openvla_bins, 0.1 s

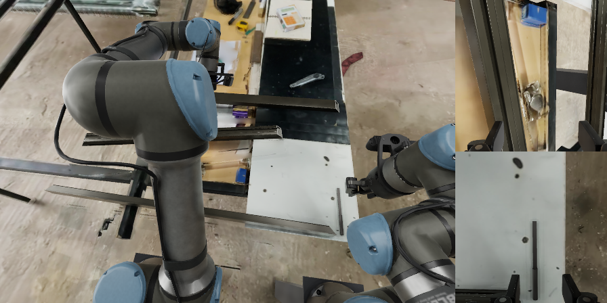R 355 112 625, 7 37 93, 99 9 -11, 44. L -83 -102 833, -6 95 29, -14 28 -95, 74. Camera 773, -5 -45 -89

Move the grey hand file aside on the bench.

128 139 143 124 129 129 98 134 108 137 134 129 127 216
